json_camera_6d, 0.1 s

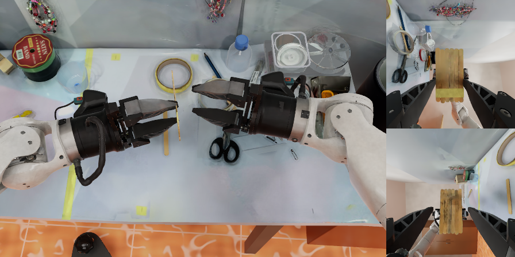R 13 -43 703, -97 -20 10, 1 41 91, 77. L -39 -22 698, 96 -28 10, -2 -41 -91, 57. Camera 814, 0 -42 -91
{"right": {"position": [0.013, -0.043, 0.703], "rotation": [0.226, -0.888, 0.400, 0.008, 0.413, 0.911], "gripper": 0.077}, "left": {"position": [-0.039, -0.022, 0.698], "rotation": [-0.293, -0.871, 0.395, -0.019, -0.408, -0.913], "gripper": 0.057}}

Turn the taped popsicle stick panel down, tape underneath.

{"right": {"position": [0.004, -0.044, 0.706], "rotation": [0.225, -0.888, 0.400, 0.010, 0.413, 0.911], "gripper": 0.076}, "left": {"position": [-0.039, -0.022, 0.698], "rotation": [-0.293, -0.870, 0.395, -0.019, -0.408, -0.913], "gripper": 0.050}}
